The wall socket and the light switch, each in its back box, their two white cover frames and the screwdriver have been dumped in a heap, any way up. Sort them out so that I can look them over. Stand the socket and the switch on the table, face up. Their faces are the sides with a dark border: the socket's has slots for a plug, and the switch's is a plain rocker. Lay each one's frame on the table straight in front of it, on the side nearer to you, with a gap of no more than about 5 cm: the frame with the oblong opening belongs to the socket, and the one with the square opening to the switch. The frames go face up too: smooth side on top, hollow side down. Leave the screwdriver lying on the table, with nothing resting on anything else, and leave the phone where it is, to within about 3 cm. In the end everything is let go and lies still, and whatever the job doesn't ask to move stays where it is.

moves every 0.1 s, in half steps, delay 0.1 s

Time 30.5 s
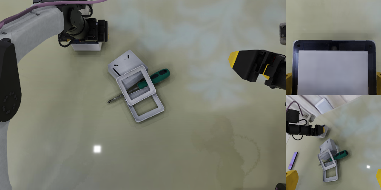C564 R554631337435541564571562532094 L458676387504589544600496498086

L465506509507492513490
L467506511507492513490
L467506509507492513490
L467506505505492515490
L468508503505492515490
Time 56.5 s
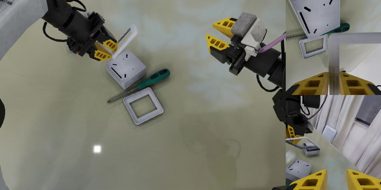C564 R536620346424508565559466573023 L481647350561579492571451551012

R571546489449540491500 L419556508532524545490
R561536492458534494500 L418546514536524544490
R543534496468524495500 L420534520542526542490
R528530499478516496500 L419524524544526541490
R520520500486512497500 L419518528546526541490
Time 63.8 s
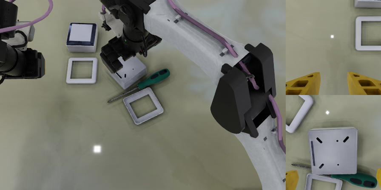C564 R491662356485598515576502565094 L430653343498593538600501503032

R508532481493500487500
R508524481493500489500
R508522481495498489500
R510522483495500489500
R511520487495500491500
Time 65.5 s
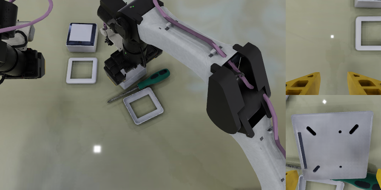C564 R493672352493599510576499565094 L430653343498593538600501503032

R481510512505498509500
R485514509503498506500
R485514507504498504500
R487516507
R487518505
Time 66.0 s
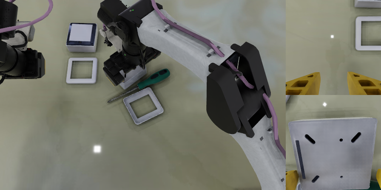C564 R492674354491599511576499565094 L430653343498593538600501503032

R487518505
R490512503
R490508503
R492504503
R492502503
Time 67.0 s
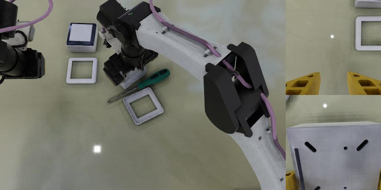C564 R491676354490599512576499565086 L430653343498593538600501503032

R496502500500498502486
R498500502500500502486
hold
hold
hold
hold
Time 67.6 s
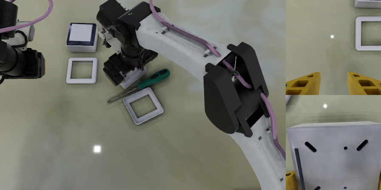C564 R491676354490599512575499566086 L430653343498593538600501503032

hold
hold
hold
R500488500 L510494501497498494540
R500476500 L520490502493496489540
R502448498 L542484502486490480540
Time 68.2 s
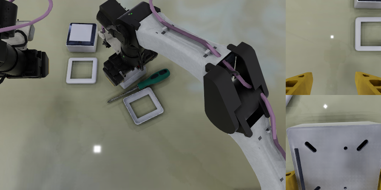C564 R491676354490599512575500566086 L431652344499592538600500503061

R502418500500500504490 L559484498475484471523
R510410497502504520490 L573486491467482465514
R521414494505508535490 L576486484462480462500
R531420489505512547490 L575486477460478462500
R525398507512516560490 L577486474458478462500
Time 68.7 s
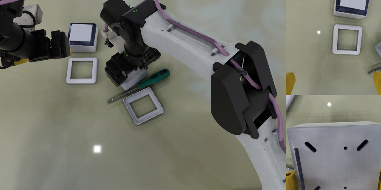C564 R494673350486599507576506565086 L442646349513594531598483511094

R508388521519518568490 L577486474458478460500
R498388522523516571490 L579486474456478459500
R494392519521516570490 L579484474456478459500
R494394518521514572490 L579482476456478459500
R494392519521514572490 L579480474456480459500
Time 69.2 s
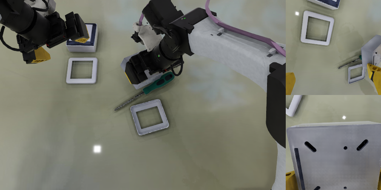C564 R503666348459590512578528555086 L456641350533593518589463527094

R498390518523514573490 L579480476456480461500
R496384518523514573490 L581478478456480461500
R498382518523514573490 L580478480454480459500
R500378518525512573490 L580476482454480459500
R502378518525512573490 L580474482454480459500
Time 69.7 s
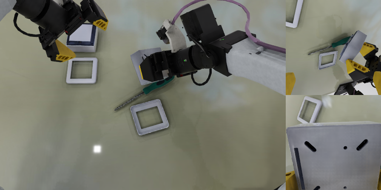C564 R508661346434572521571553546086 L470635351553585507575450543094

R505376515527512573490 L582474484456480459500
R507372515527512573490 L582472484456480459500
R509370513529512571490 L581470490456480459500
R511366515531512571490 L583468498458480458500
R515364512531510571490 L582468502460480458500
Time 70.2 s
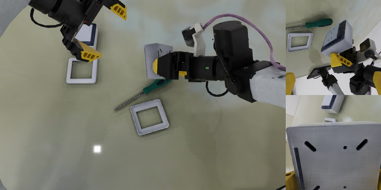C564 R513655345417546532556574538086 L485629350571570498556445562094

R517362510533510570490 L580468502462480458500
R511370511533506554490 L560480500467486469500
R509374509533506550490 L553488497469488473500
R509384507532506545490 L546484499474490475500
R516400502528506541490 L547490497474492475500
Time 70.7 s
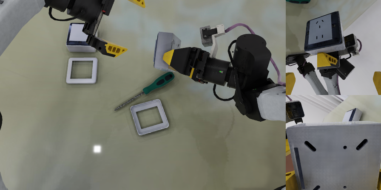C564 R516646346411519541535586537086 L497624352584555497538446575094

R516414504525506535490 L541488494480494480500
R512422503523504528490 L533490493485496484500
R510426503524504525490 L527492493489498489500
R510432503522504520490 L523494490491500491500
R512438503520504518490 L521496488493500493500
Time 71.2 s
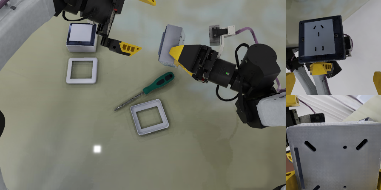C564 R518641346410504544523589539086 L503624353588547497530449580094

R512442503520506516490 L522502486493500493500
R512446503520506516490 L520506486492502495500
R510450503519504514490 L513500487492502495500
R510450503519504512490 L507496489494502495500
R508450503519504510490 L503498490494502497500
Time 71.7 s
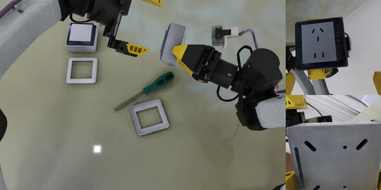C564 R519639345411498545518590540086 L507625353589546497529449581094

R508452503517504508490 L503498488494502497500
R508454505518504506490 L503498488494502497500
R508456505518504506490 L503498488494502497500
R506458505516504506490 L503498488
R504462502514504505490 L501500488
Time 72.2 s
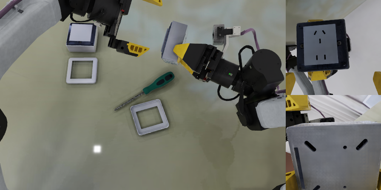C564 R519637345411496545517589542086 L507625352589545497528450582094

R504468502512502503490 L501500492
R504476502508502503490 L498496496
R502488504 L500492498
R500498504 L500492498
R500500504 L498492500
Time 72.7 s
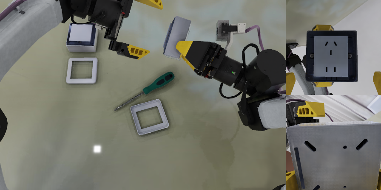C564 R520633345411491545516587547086 L507625351589545495529452583094

L500494500
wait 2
R500504502
R500504502
R498504502
R500504500
R500506500
R500506500
R500506500 L510502497502500500500
R500506500 L519504494504502500500
R500506500 L523506492
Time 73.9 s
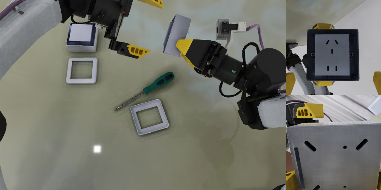C564 R520632346412491546515587547086 L508624351590544495529451582094

R498506500 L521510496
R500506500 L516516502
R500504500 L514518505
R500504500 L509520507
L509522507
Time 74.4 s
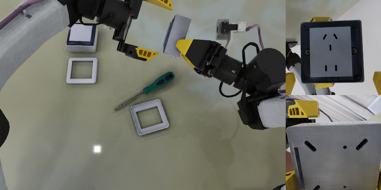C564 R520632346412491546516587547086 L512624349590543493530449580094

L509524507
L505526507
L503524508
L499524508498496504500
L497524510500496504500
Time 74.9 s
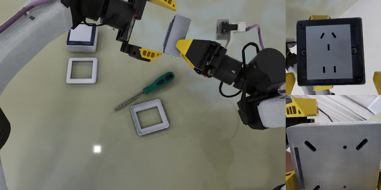C564 R520633346412491546516587547086 L514624349590543494530448580094

L497524508498496504500
L497522508498496504500
L497518508
L499514506
L500510504
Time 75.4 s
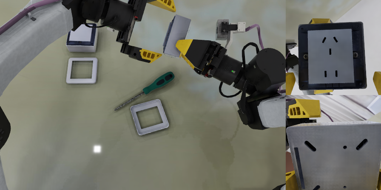C564 R520633346412491546516587547086 L514625349590543495529449581094

L500508504
L500506502
L500506502
L500506500
L500506500
L502506500
L502506500
L500506500
L500504500
hold
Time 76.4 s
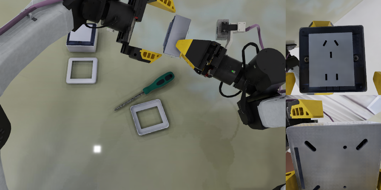C564 R520633346412491546516587547086 L514626350590544495529449581094

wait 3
L500502498
hold
hold
L504500500
L508502501
L512506501500502500500
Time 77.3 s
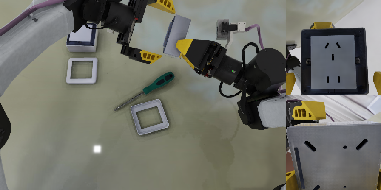C564 R520633346412491546516587547086 L514627350590544495529450581094

L518512502
L522512500498504500500
L522506502
L520496502502504496500
L520492502502504496500
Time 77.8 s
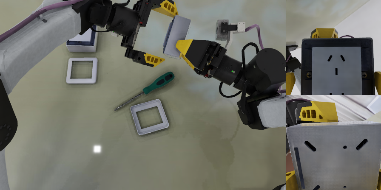C564 R520633346411492546516587546086 L516631350589545493531452582094

L522492502503504494500
L522490500503504494500
L518486500503504494500
L512482499502504496500
L508482501
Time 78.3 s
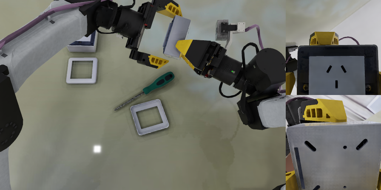C564 R520633346411492546516587546086 L519634350589544492531452582094

L508480499
L506482497
L506482497
L504486496500502496477
L503492494500502498477
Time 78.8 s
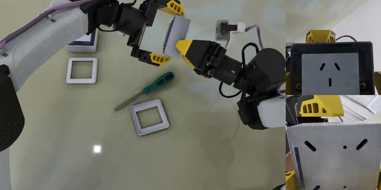C564 R520633346412492546516587546086 L520632351590544492531451581090

L500496496500502498487
L500496496500502498487
L500496496500502498487
L500496496
L500496496
L500496496
L500496496
L500496496
L500496498
L500496496
L500496496
L500496496
L500496498
L500496498
L500496498
L500496498
R498500500500500500514
R498500500500500500509 L500496498
R500500500500500500507
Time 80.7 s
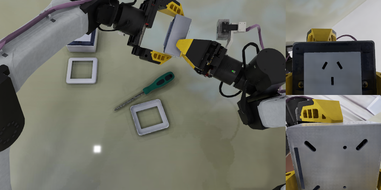C564 R520633346412491546516587547090 L520631350590543491532451581086

L500502504
R500504502 L499504506504496502490
R500504502 L499504508504496502490
R513506495 L491504509504496502490
R527508489 L483504512504496502490
R549510475 L470508517505496507490
R568510467498502498500 L462508518507500509490
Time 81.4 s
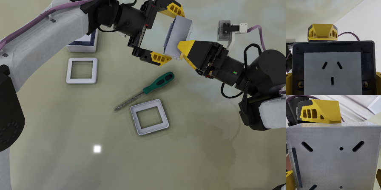C564 R522633345411491546516587547094 L520631349590542489533451581086

R568504479495504489500 L453516523514502518490
R557496490494502483500 L451522527523506526490
R546492507491502469500 L455540526529510535490
R540504520484506458500 L454562519530512543490
R547514515477508451500 L450574517529512549490
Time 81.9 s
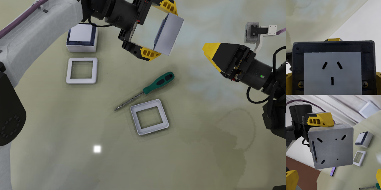C564 R535630344414499551526584547094 L514631352586551491541444572086

R555530497471510447500 L446576519531512553490
R566544468467510446500 L448570521533512552490
R572548449467508446500 L448566521533514550490
R558546448472506457500 L456554516526510541490
R547540449475504465500 L456554520528510543490
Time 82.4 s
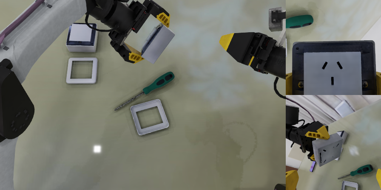C564 R547627343423527558554575538094 L507640354570571496560444557086

R539536450477502470500 L458556522530512545490
R530524465484502478500 L459558530533514550490
R516510478491500487500 L460560536535514552490
R505508486495498493500 L465560547537514552490
R505502494496500496500 L465560553539514554490
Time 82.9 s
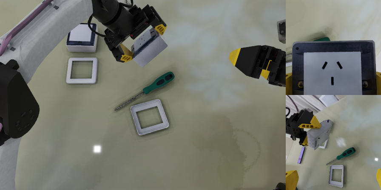C564 R553631337428543555565569531094 L503648357553585504577450540086

R504498498 L470558561539514554490
R504496500 L469556565539514554490
R504494500 L471554569539514554490
R502494500 L467552567541514554490
R502496500 L467548569541512554490
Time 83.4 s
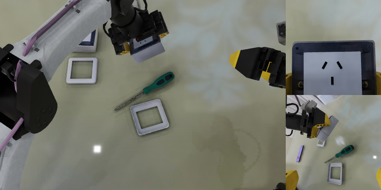C564 R553632336429544555566569530094 L502657366532593518591465521086

L469546571543512555490
L474542580545512553490
L474540582547512553490
L475542572540510544490
L474540562535506536490
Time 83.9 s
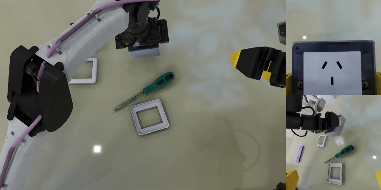C564 R553632336429544555566569530094 L501666374510593534599487505086

L475538552527502529490
L474532540520498524490
L479532530516496520490
L480532522513494515490
L480534518511494515490
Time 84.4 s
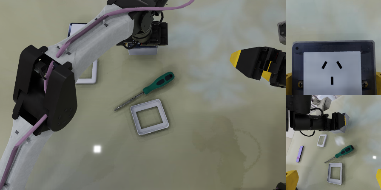C564 R553632336429544555566569530094 L500671380504590543600496499086

L480532518509494513490
L480528518511494513490
L480530516509494513490
L478530516509492513490
L480524518509492513490
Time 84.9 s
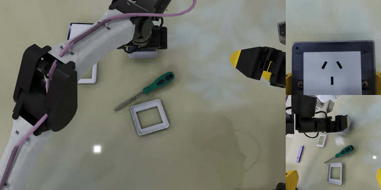C564 R553632336429544555566569530094 L500675380504590544600496499086

L480522516509494513490
L478522514507494513490
L478520514507494513490
L478518514507492513490
L478518514507492513490
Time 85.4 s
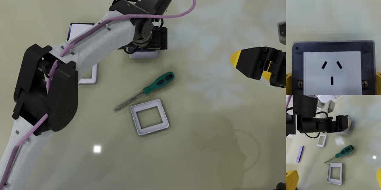C564 R553632336429544555566569530094 L500676380504589545600496499086

L479518512507492513490
L479516510505494513514
L483510508505494509510
L489502507503496506508
L492504501
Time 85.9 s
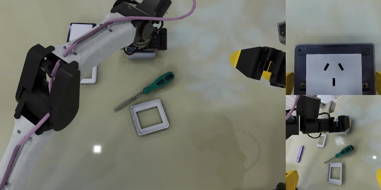C564 R553632336429544555566569530094 L498677382499588547600500501094

L494506497
L498506496
L498506496
L498506496
L498504496
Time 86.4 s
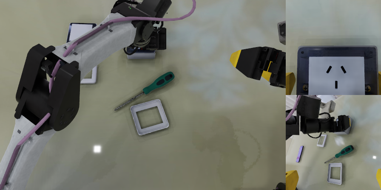C564 R553632336429544555566569530094 L498678382498588548600502502094

hold
hold
hold
hold
hold
hold
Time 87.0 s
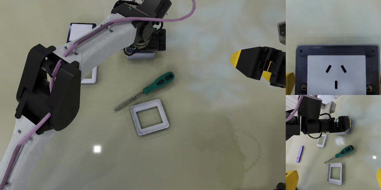C564 R553632336429544555566569530094 L497678382497588547600502502094

L502496500
L502496500
L502496500
L504496502
R492506503494506497460 L506492501
R481510504488510495460 L508488499
R469522509479522490469 L509468495
R459530512471530485489 L509452489
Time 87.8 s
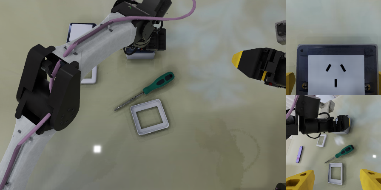C564 R551632336430547555567569527052 L497677381497588547600503502094

R460536518466540482494 L508434483
R467540525464548480500 L504420478
R473548527460552478500 L483410468
R477558524456554477500 L462398462506500497500
R494550516466546480500 L463406470507500495500
